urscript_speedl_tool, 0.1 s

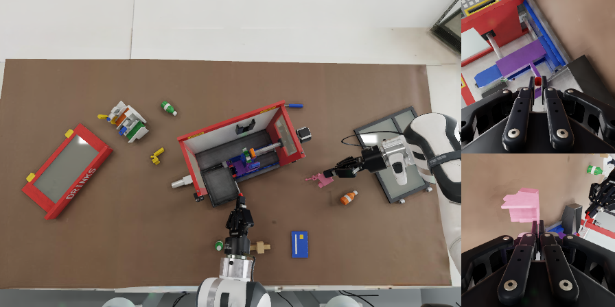R 331 816 54, -79 55 -27, -42 -81 -42, 3. L 47 812 -32, 10 26 96, -46 87 -19, 12. Camera 890, 2 99 14, 100 -2 0

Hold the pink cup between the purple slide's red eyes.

speedl(in_tool([0.067, 0.249, 0.050, 0.32, 0.19, -0.60]), a=5) # right
rq_move(254) # right
speedl(in_tool([0.000, 0.000, 0.000, 0.00, 0.00, 0.00]), a=5) # left
rq_move(254) # left
